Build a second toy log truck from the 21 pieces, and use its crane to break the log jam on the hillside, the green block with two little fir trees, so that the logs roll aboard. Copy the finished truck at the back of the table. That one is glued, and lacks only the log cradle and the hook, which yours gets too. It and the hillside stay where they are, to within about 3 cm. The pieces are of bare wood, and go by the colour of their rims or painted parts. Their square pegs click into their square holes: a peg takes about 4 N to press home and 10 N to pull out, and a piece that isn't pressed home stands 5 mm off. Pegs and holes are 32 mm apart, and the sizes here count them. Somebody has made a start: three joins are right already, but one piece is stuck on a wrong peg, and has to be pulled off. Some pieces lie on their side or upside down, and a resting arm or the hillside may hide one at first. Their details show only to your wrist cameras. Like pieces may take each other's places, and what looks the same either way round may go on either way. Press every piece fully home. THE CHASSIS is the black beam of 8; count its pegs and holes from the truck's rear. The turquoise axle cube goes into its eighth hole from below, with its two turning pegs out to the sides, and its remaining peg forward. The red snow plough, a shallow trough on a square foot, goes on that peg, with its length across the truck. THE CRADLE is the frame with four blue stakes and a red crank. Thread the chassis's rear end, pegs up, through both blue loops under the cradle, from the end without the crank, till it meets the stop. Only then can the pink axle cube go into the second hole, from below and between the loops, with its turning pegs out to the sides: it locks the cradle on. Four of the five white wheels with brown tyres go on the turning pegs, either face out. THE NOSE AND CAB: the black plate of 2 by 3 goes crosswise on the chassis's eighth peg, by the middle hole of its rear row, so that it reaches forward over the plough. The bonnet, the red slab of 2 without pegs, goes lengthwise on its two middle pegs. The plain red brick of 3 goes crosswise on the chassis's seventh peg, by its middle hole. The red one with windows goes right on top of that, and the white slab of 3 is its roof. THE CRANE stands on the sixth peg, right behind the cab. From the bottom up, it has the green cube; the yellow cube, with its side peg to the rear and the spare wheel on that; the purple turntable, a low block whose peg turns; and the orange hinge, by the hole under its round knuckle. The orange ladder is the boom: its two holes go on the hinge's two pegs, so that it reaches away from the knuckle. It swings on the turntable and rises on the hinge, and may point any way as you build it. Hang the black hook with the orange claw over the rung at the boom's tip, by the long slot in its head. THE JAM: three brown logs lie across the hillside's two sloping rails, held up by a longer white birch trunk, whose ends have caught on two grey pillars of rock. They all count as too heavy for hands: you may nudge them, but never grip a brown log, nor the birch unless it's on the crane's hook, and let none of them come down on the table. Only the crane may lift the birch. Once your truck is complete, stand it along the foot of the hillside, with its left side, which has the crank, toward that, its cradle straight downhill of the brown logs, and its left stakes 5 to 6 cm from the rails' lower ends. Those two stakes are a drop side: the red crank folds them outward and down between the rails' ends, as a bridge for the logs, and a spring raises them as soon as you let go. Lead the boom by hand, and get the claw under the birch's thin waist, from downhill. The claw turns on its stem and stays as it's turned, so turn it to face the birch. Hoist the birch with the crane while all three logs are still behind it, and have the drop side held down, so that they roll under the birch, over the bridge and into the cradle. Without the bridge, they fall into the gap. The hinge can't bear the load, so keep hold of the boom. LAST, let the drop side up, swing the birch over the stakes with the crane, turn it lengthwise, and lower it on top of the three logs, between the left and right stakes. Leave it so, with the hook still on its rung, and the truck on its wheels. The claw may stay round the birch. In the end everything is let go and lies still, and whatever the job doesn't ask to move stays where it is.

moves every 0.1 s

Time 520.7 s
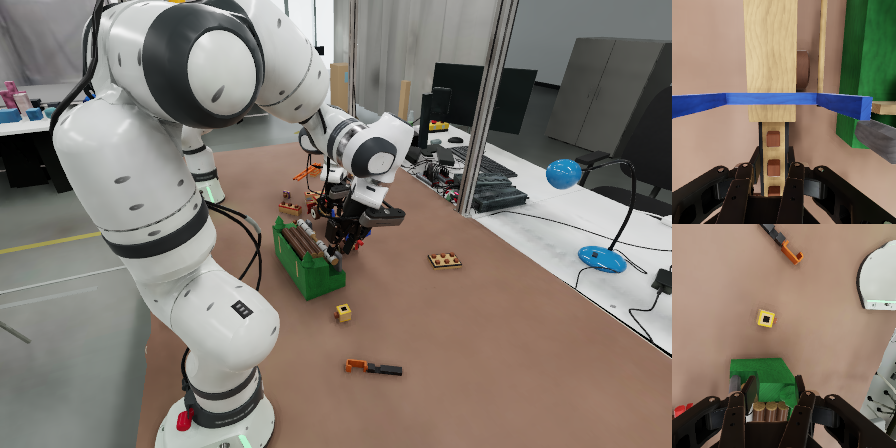C533 R502636419464593496425468442050e457516341 L499666507496600501413496451032e412541561

L498505492
L499506493
L500507495
L501507496
L501507496
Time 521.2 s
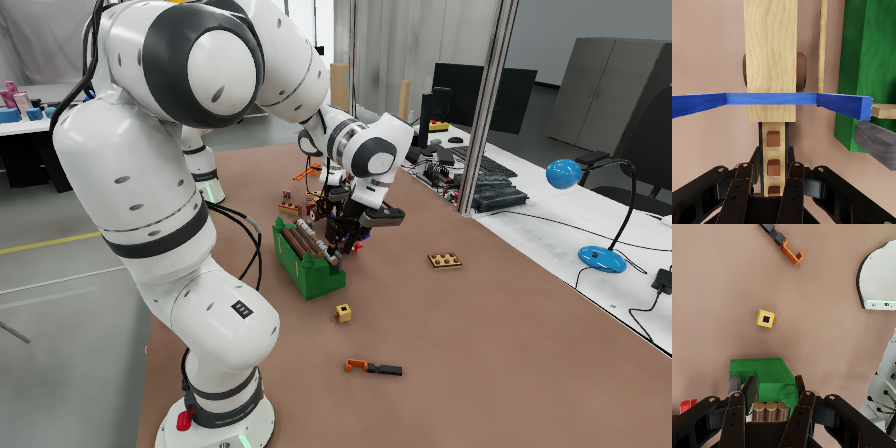C533 R502636419464593496425468442050e457516341 L498667506495600501413496451032e412542560

L501506496
L501505496
L501504497
L501503497
L501502497
L501502497
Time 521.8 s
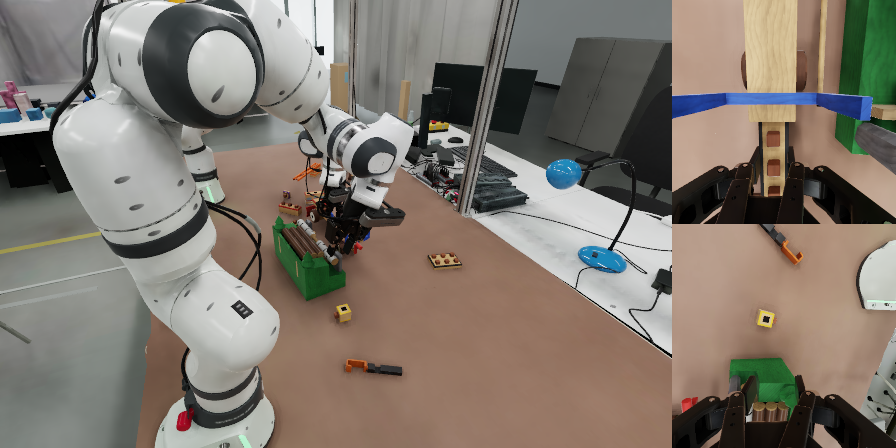C533 R502636419464593496425468442050e457516341 L498668506496600501413496451032e413542560

L501502497
L500502498
L499502499
hold
hold
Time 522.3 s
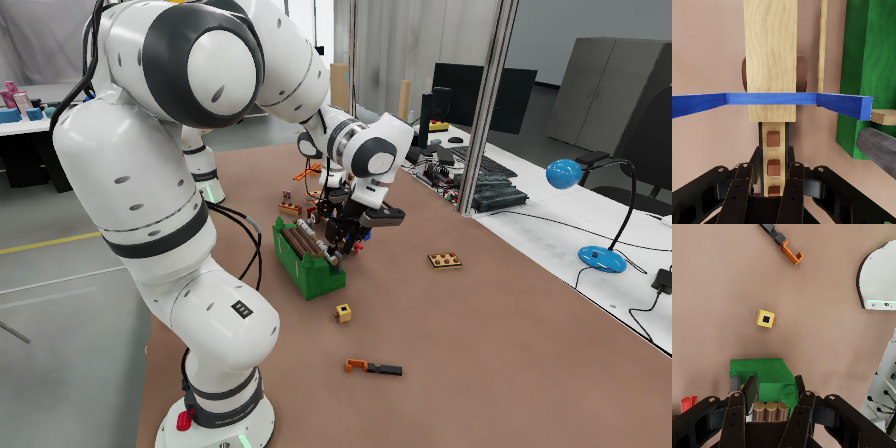C533 R502636419464593496425468442050e457516341 L499669505497600500413497451032e413542560

hold
hold
hold
L499500502
hold
hold
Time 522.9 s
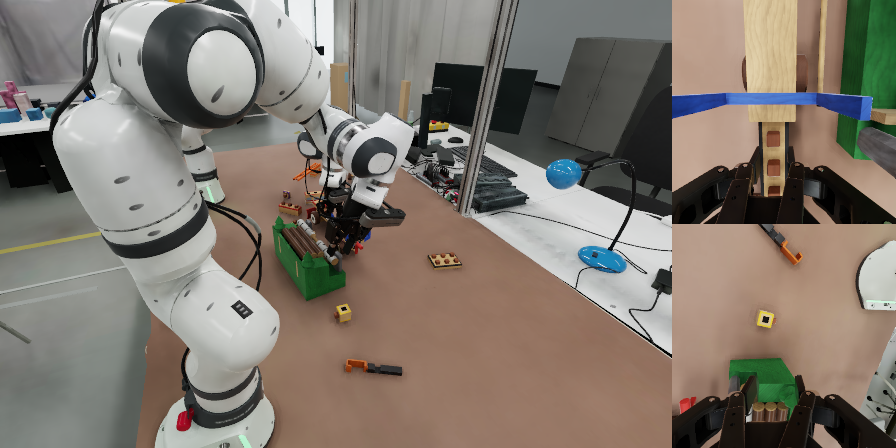C533 R502636418463593496425468442050e457516341 L499669505497600499413497450032e413542560

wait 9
L499500500
L499501500
L499502500
L500503500
L500503500
L500504500
L500505500
L501505500
L501506500
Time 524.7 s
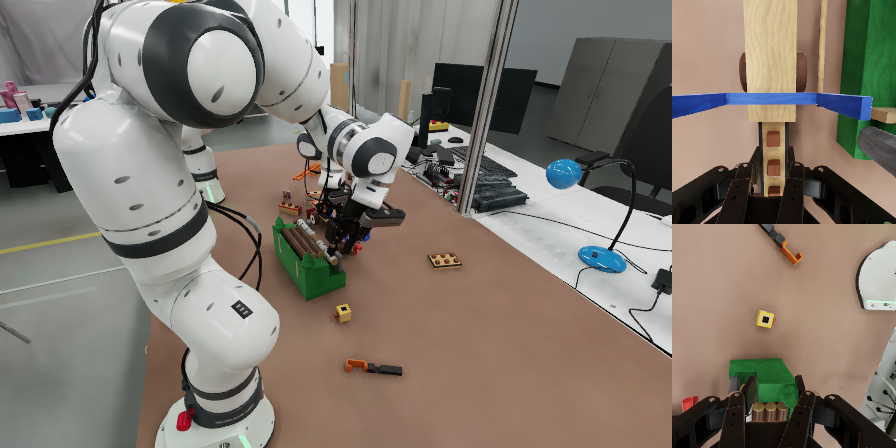C533 R502636418463593496425468442050e457516341 L498670505497600499413497451032e413542560

L501507500
L502506499
L502506499
L502505499
L502505499
L502505499
L503504499
L503504499
L503504499
L503504499
L503504499
L503504499
L502504499
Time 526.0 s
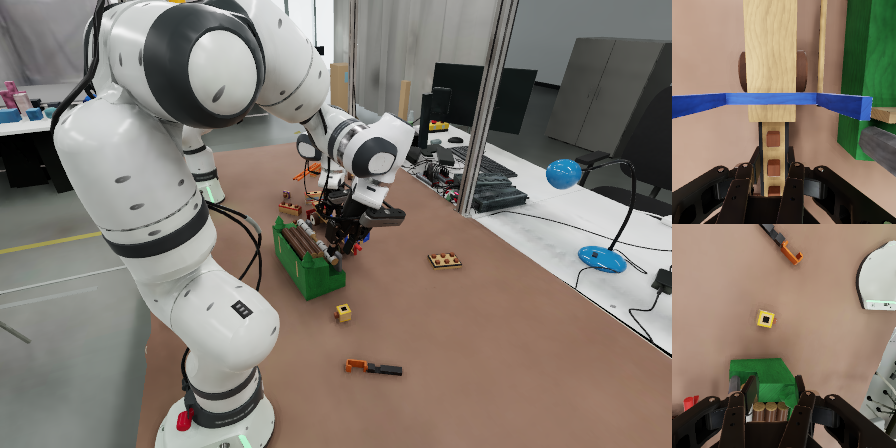C533 R502636419463593496425468442050e458516341 L498671505497600499413497451032e413542560

L502504499
L501503500
L501503500
L501503500
L501503500
L501503500
L501503500
L501503500
L501502500
L501502500
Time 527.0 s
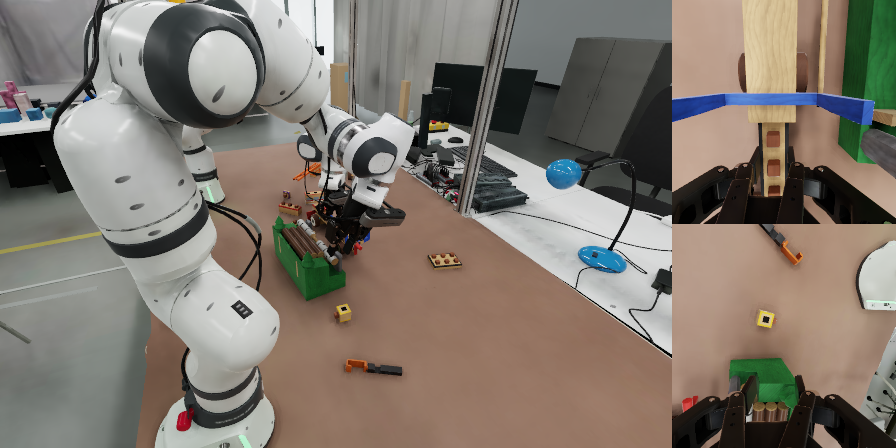C533 R502636419463593496425468442050e458516341 L498671505498600499413497451032e414543560

hold
hold
hold
L500497501
L499499501500499501490
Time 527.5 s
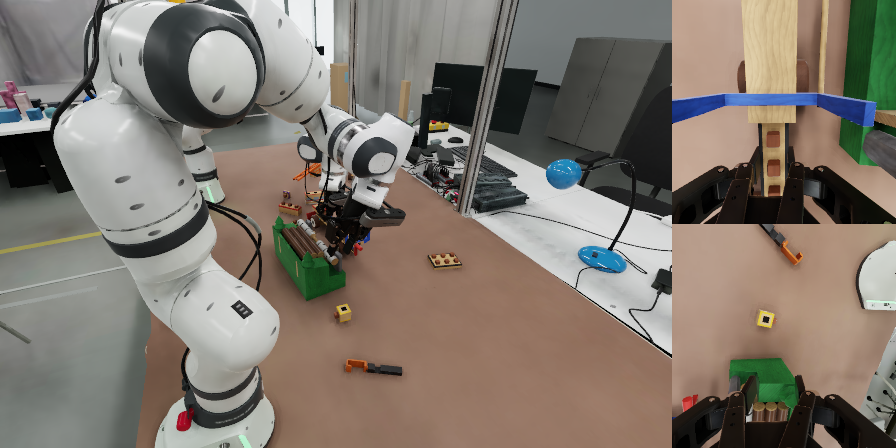C533 R502636419463593496425468442050e458516341 L498672505497600499413497450032e414544560

L498502501
L497505501501499502490
L496507502
L495510502501499503490
L494512502501499503490
L494512502501499503490
L494512502501499503490
L494512502501499503490
L494512502501499503490
L494512502501499503490
L494512502501499503490
L494512502501499503490
L494512502501499503490
L494512502501499503490
L494512502501499503490
L494512502501499503490
L494512502501499503490
L494512502501499503490
L494512502501499503490
L494512502501499503490
L496506501501499503490
L499500500501499503490
L499498501
L498497501
L497495502501500502490
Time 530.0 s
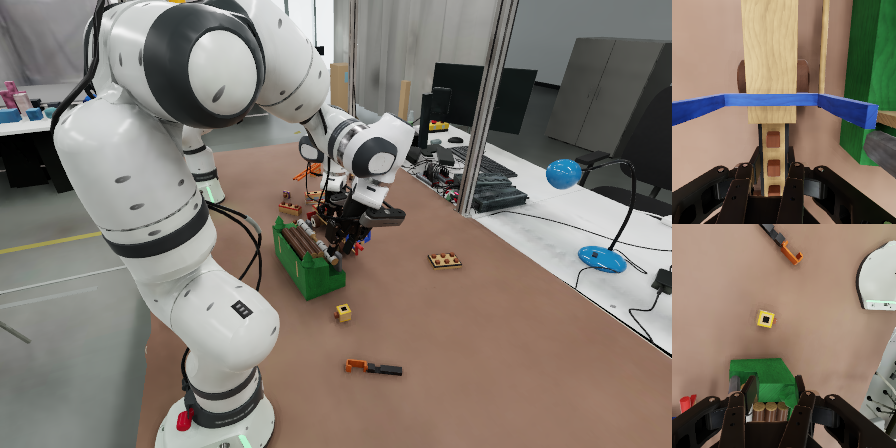C533 R502636419463593496425468442050e458516341 L499672505496600500413496450032e415544560

L496492503
L496488503502500502490
L496485503
L496480503
L496476502502501501490
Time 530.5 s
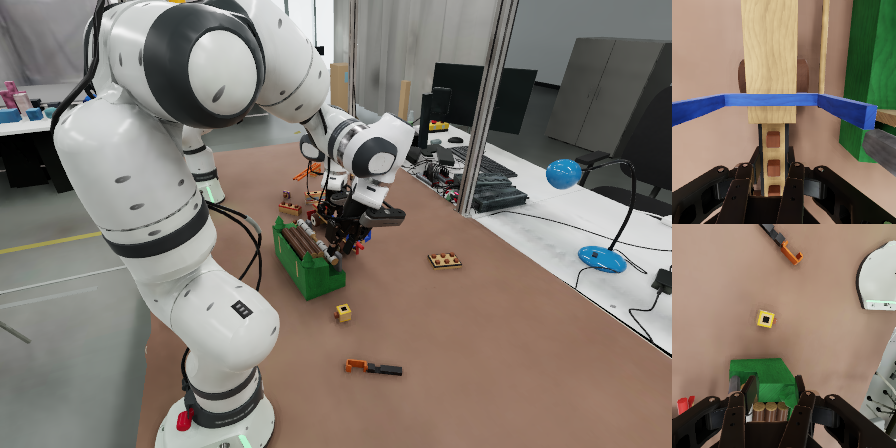C533 R502636419463593496425468442050e458516341 L499671505495600501414496450032e415544560

L500475510
L503475515
L503479516
L503482518
L502484517
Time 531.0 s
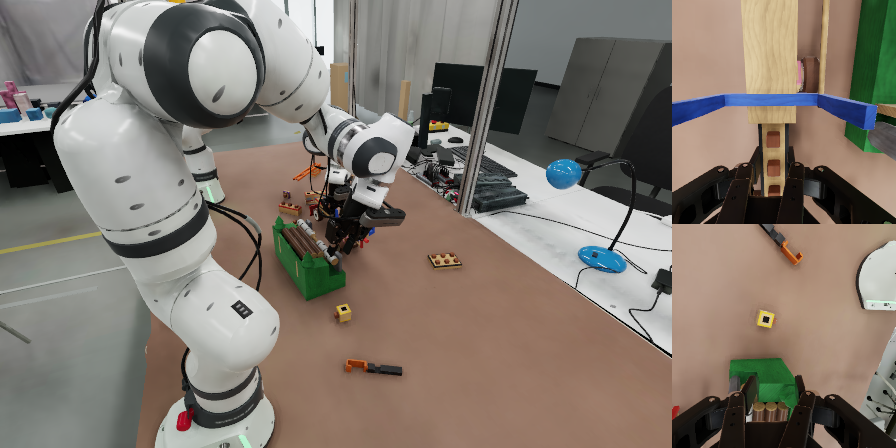C533 R502636419463593496425468442050e458516341 L502667509495600501414497449032e414543561

L501485515
L500485513
L499485511
L499485511
L499485511
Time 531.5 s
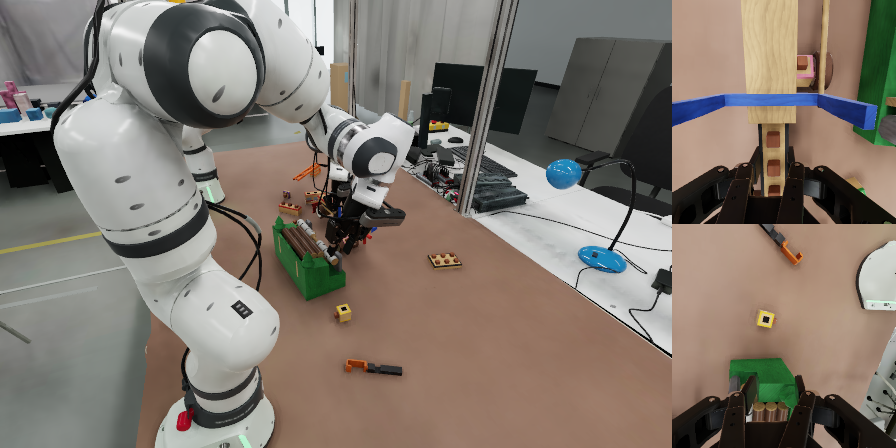C533 R502636419463593496425468442050e458516341 L504666512495600502414496448032e415543563

L499485512
L498485510
L496486507
L494487505
L493488504
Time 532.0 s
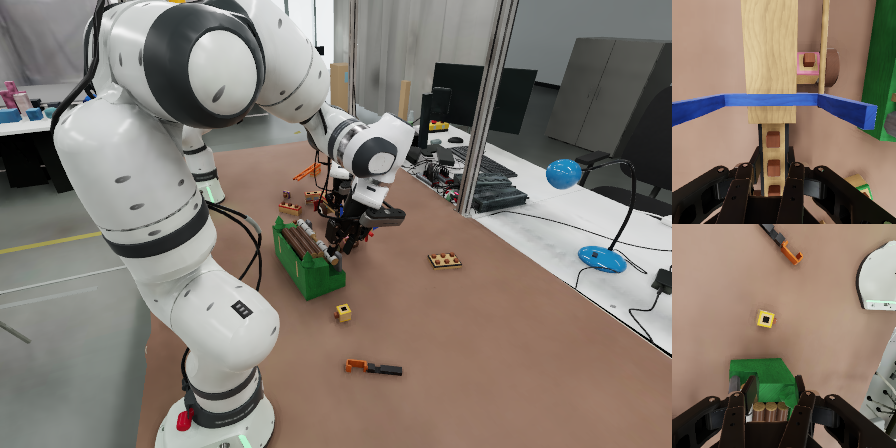C533 R502636419463593496425468442050e458516341 L506665514495600502414497448032e415543563

L493488504
L493488504
L493488504
L494489503
L495492502
L495497501
